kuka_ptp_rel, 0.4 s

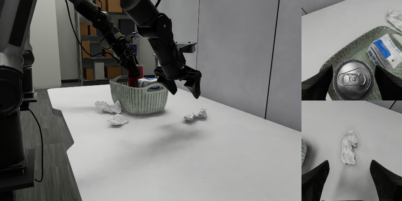R joints 23 113 -71 0 17 -3, 448 -118 99, 53 26 -81, 43 -90 0, 73. L joints -25 98 -58 7 19 -6, 392 143 125, 52 -22 -83, -39 -92 0, 74. Camera 81 -800 255, 35 91 -23, 93 -36 0

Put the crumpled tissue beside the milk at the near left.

R: PTP_REL {A1 0.13, A2 -0.06, A3 0.10, A4 -0.22, A5 0.03, A6 0.31}
R: GRIP(73.6)
L: PTP_REL {A1 -0.02, A2 0.07, A3 -0.10, A4 0.00, A5 0.04, A6 -0.02}
L: GRIP(74.3)
